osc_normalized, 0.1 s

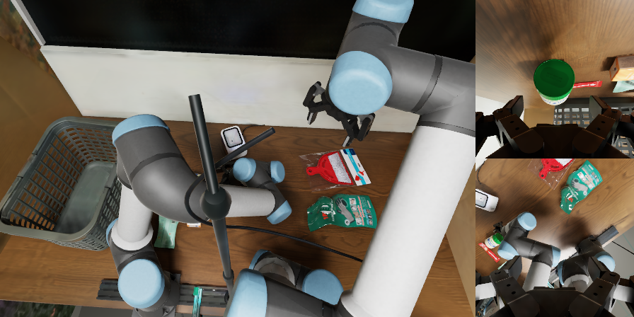R 276 -203 576, 0 0 -100, -66 -75 0, 85. L 412 99 81, 16 81 -57, -98 19 0, 85. Camera -145 -12 1081, 55 2 -83, 5 -100 1

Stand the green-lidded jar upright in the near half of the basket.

[0.000, 0.000, 0.000, 0.000, 0.000, 0.000, -1.00, 0.011, 0.044, -0.039, 0.000, 0.000, 0.000, -1.00]
